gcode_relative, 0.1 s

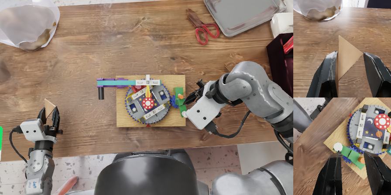R 205 -109 210, -10 43 -90, 73 64 22, 27. L 241 306 99, 97 3 -26, 4 -100 5, 32. Camera 106 9 737, 24 -1 -97, -5 -100 0

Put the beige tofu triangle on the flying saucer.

T1 G91 G1 X-0.5 Y-0.1 Z-8.1 A-0.3 B-0.1 C0.2 S28.2
T2 G91 G1 X-0.8 Y-10.8 Z4.9 A0.8 B-1.0 C-4.1 S29.8
